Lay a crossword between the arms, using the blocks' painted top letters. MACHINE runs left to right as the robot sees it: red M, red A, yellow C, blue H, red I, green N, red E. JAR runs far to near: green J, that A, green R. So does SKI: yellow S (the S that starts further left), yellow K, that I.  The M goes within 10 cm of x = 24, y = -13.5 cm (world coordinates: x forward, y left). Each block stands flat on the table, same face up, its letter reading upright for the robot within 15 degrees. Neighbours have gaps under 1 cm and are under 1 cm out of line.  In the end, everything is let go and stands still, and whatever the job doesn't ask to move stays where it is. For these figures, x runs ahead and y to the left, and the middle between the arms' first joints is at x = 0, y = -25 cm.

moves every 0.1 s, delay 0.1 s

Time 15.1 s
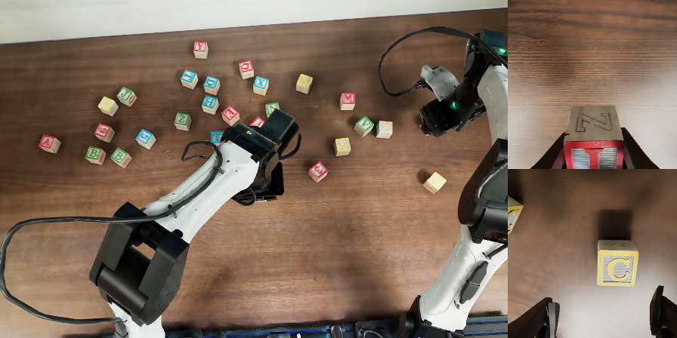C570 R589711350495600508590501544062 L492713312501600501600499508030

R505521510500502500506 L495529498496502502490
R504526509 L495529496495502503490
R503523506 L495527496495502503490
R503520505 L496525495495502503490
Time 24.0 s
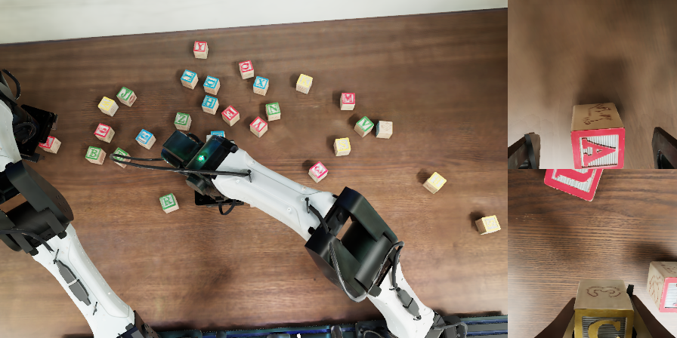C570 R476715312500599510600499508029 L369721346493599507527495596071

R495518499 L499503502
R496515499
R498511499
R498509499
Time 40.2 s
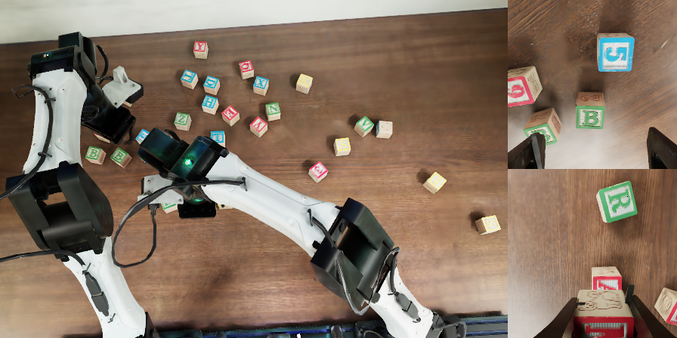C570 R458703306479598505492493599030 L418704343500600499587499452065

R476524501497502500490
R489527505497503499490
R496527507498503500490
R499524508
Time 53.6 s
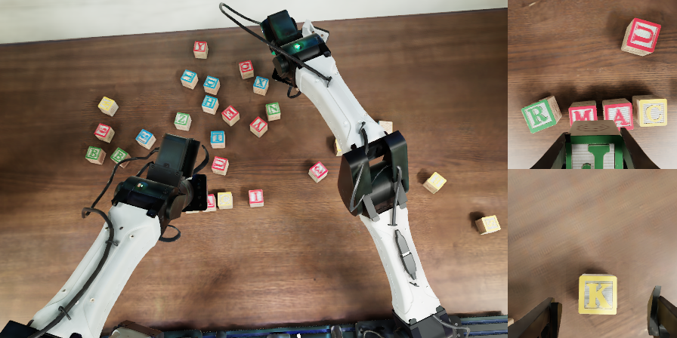C570 R520711383520587544591499460059 L458702311498594535600501504030

L504493493504498500490
L503495495504499500490
L504497498505499500490
L505498499505500500490
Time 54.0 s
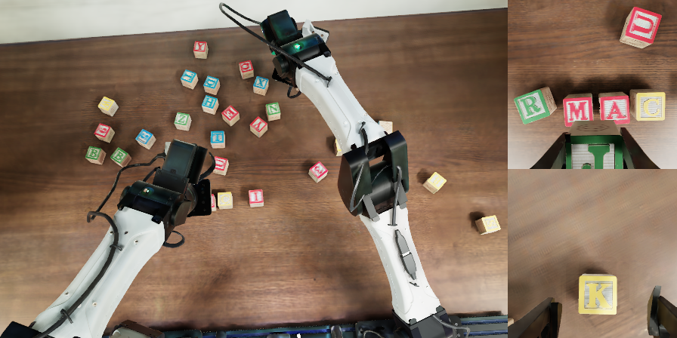C570 R520711383520587544591499460059 L459703309497594535600501507030

L504497499504501500490
L502495499504501501490
L502494499504501501490
L502494499504501501490
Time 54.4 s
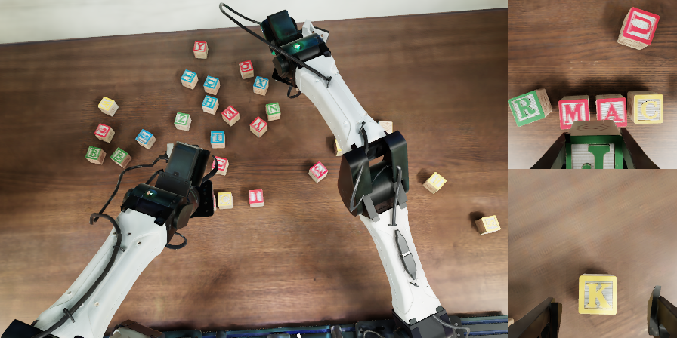C570 R520711383520587544591499460059 L460704309497593536600501507030

L501494499503501501490
L501494499503501501490
L501494499503501500490
L501495499
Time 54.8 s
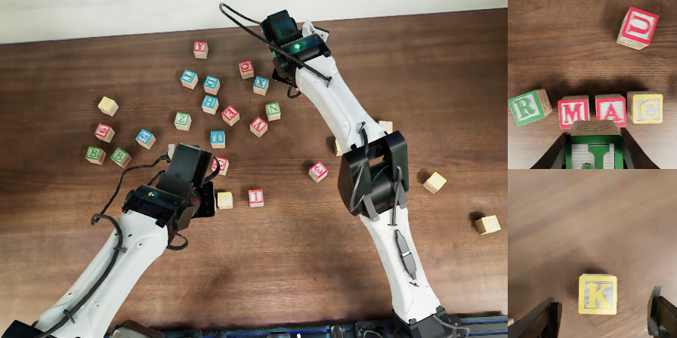C570 R520711383520587544591499460059 L460703309496593537600501507030

L500496500
hold
hold
hold
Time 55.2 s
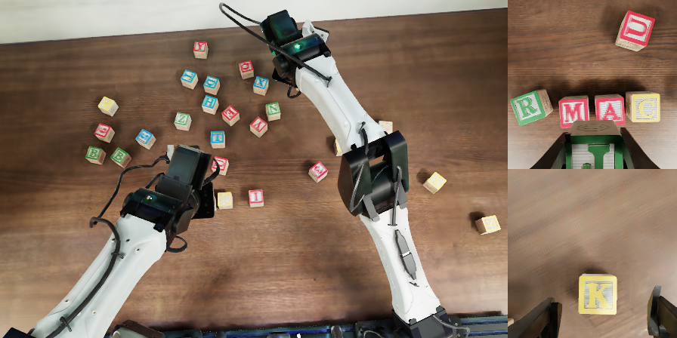C570 R520711383520587544591499460059 L460702309497592539600501507030

L500501508
L499503517
L498506528
L498509537
L500512540
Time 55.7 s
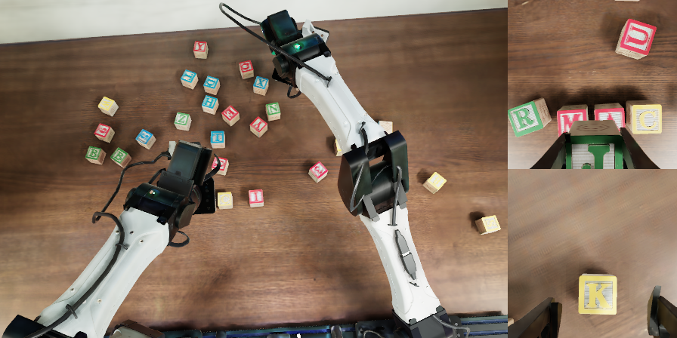C570 R520711383520587544591499460059 L460704313496592539600501507030

L502516538
L505523522
L507527510
L507527500
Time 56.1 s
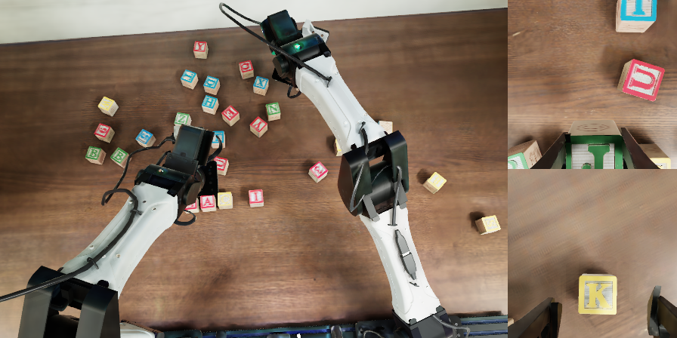C570 R520711383520587544591499460059 L461710323496591541600501507030

L506533491496501500490
L506533488494501500490
L505529490495500500490
L503523493496499500490
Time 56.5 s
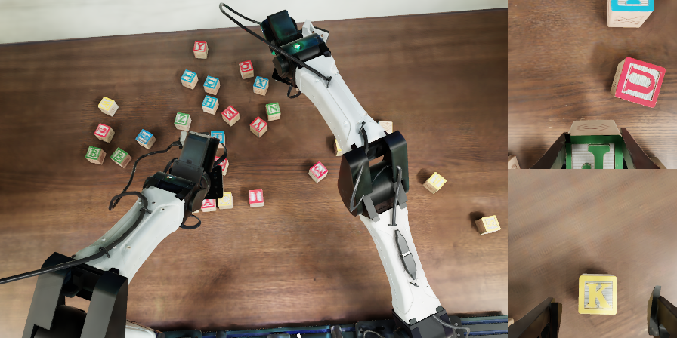C570 R520711383520587544591499460059 L463716322497591542600500506030

L503519493496499500490
L501515495496500501490
L500513496496500501490
L499512497496500501490
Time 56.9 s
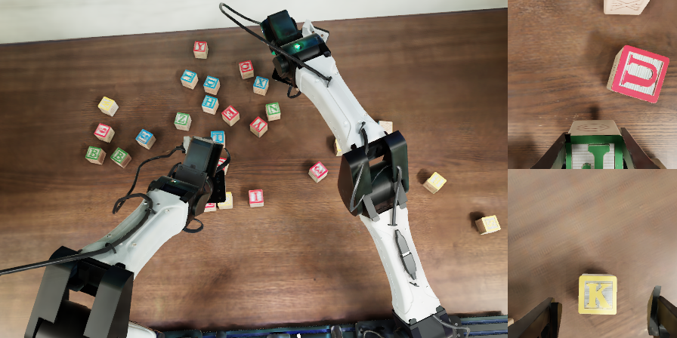C570 R520711383520587544591499460059 L464719321498591541600500506030

L499511497497500501490
L500510497497500501490
L499510497497499501490
L499509497497499501490
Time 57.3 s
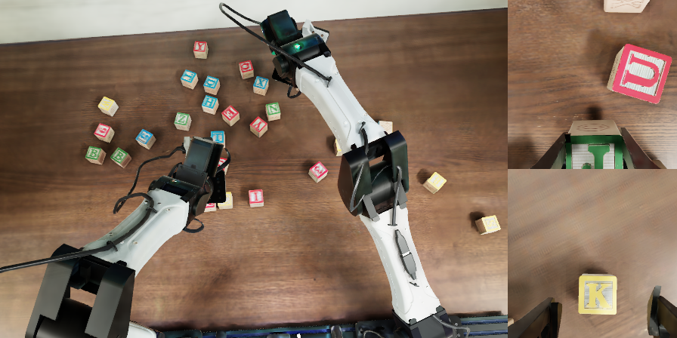C570 R520711383520587544591499460059 L464720321497591541600500506030

L500505498
L500502499499500500536
L500501500500500500536
L500501500500500500529
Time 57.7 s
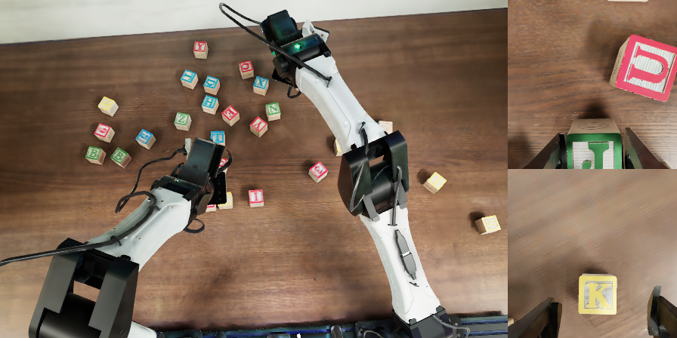C570 R520711383520587544591499460059 L463722321497592539600501506050

hold
L501486502503500499500
L501471504506500498500
L500458503505505500500
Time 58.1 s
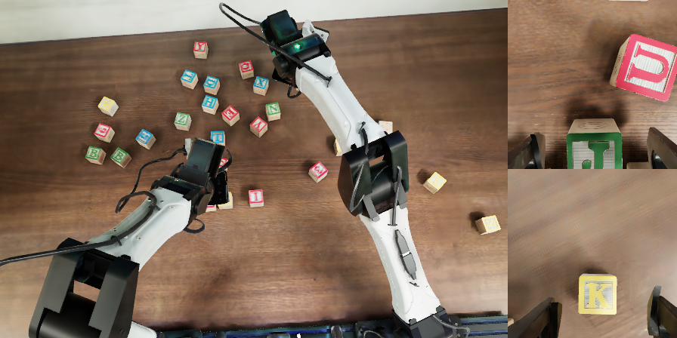C570 R520711383520587544591499460059 L463721320496592538600501506065

L501447506504510502500
L500451513503517504500
L500459519503522505500
L496470518500525506500
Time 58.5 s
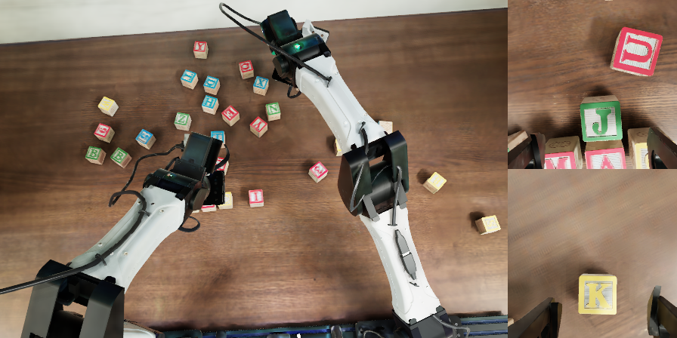C570 R520711383520587544591499460059 L462713318495593535600506497065

L493476518498526507500
L492481520497527506500
L492487519495528507500
L491488519495529506500
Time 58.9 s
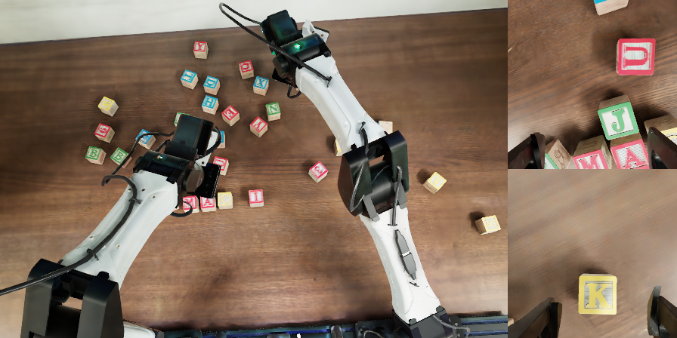C570 R520711383520587544591499460059 L459708321495595531596514474065

L491486521497529505500
L491485522497529504500
L491485521497529504500
L491487521497530503500
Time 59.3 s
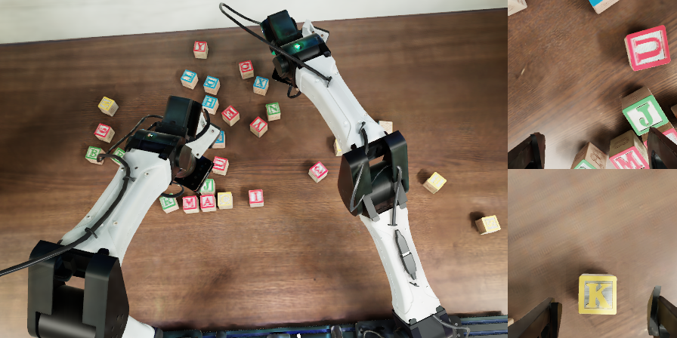C570 R520711383520587544591499460059 L456707325494597524585517449065

L491488521497530503500
L490488521497530502500
L491489521497530502500
L490489521497530501500
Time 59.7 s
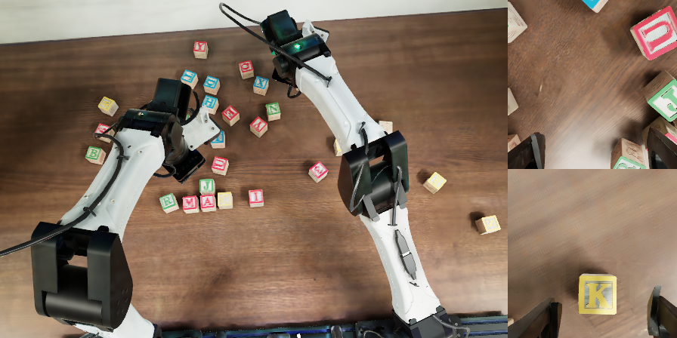C570 R520711383520587544591499460059 L452706329495598518567517428065

L490489521497530501500
L490489521497530501500
L490490521497529500500
L490490520497529499500
